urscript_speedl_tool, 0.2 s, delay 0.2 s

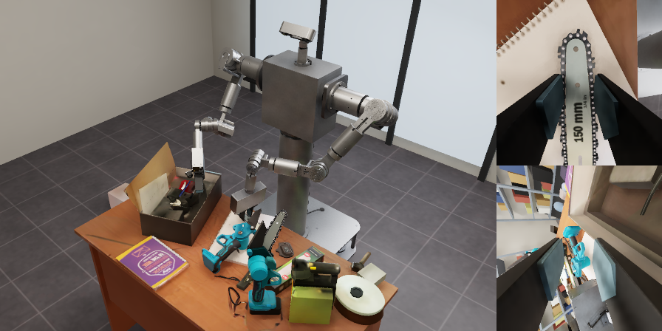R -200 1145 1506, 6 58 -81, -4 82 58, 30. L -11 1302 1526, -10 98 14, 79 -1 61, 30. Camera 1330, 0 56 83, 100 0 0

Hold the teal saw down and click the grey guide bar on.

speedl(in_tool([-0.009, -0.015, 0.015, -0.01, 0.00, -0.01]), a=5) # right
rq_move(255) # right
speedl(in_tool([0.052, 0.037, -0.047, -0.29, 0.13, 1.14]), a=5) # left
rq_move(255) # left
